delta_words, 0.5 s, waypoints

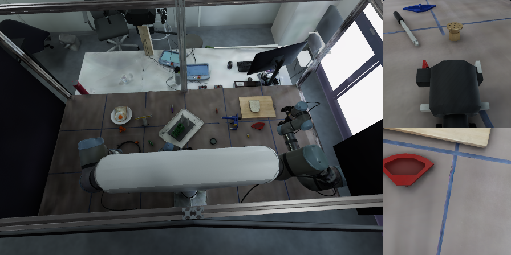R 771 1458 679, 2 100 -6, 97 -1 23, 87. L 39 1629 451, 75 65 -14, -18 0 -98, 34. Camera 1651, 0 91 42, 100 0 0

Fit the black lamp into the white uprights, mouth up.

R open 1 L up 35 away 1 tipaway 0 close 34
